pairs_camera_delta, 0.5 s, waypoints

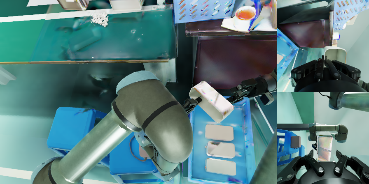R 381 20 824, -94 29 -17, -2 -55 -84, 87. L 268 38 855, 83 -47 30, -1 -55 -84, 4. Camera 1584, -20 -41 -89

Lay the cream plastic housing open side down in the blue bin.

R: position x=-61 y=+25 z=-15 rotation rx=+0.0 ry=-0.1 rz=+0.0 grip=+1 | L: position x=+0 y=+0 z=-1 rotation rx=+0.1 ry=+0.1 rz=+0.1 grip=-4
